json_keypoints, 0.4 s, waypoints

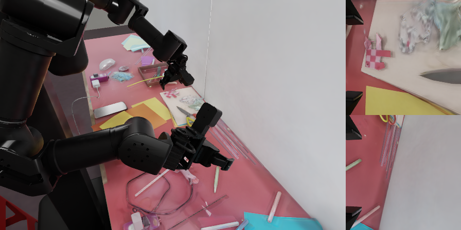R 358 -330 184, 78 22 -59, 28 -96 1, 107. L 427 263 62, -7 28 -96, -98 -22 0, 107. Camera 55 -726 709, 28 73 -62, 93 -37 -1
{"right": {"points": [264.2, -356.1, 254.8, 340.4, -269.0, 183.6, 375.5, -391.5, 185.3]}, "left": {"points": [434.9, 228.9, 177.4, 364.8, 248.6, 62.7, 489.1, 276.6, 62.3]}}

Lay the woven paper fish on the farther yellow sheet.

{"left": {"points": [441.2, 246.5, 141.8, 370.8, 268.1, 27.6, 494.9, 297.2, 27.8]}}
